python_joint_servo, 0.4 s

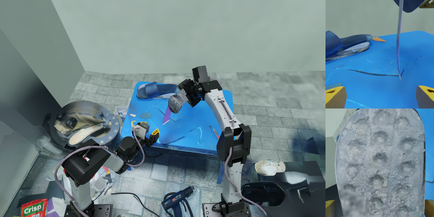R joints 13 122 118 -51 -13 65, 522 -148 197, 50 36 -79, -56 -56 -61, 75. L joints -39 112 34 73 -5 -3, 374 30 118, 83 -55 -8, -55 -83 4, 63. Camera -109 -41 974, 57 1 -82, -1 -100 -2
right.servo_j([0.229, 2.121, 2.064, -0.888, -0.232, 1.126])
right.gripper.move(0.075)
left.servo_j([-0.676, 1.946, 0.592, 1.272, -0.090, -0.052])
left.gripper.move(0.063)

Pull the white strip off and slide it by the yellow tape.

right.servo_j([0.232, 2.056, 2.069, -0.884, -0.240, 1.129])
right.gripper.move(0.058)
left.servo_j([-0.686, 1.954, 0.622, 1.285, -0.092, -0.043])
left.gripper.move(0.062)
